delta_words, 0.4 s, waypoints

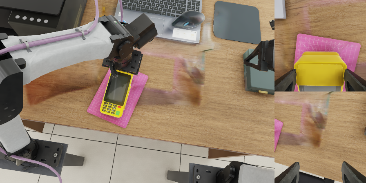R 341 457 255, -23 92 31, 97 24 1, 53. L -9 612 320, 4 96 27, 97 3 -24, 60. Camera 714, 6 94 34, 100 -6 0

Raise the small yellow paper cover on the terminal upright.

R open 1 L right 3 up 4 away 3 tipnear 12 ccw 1 tipleft 2 close 3
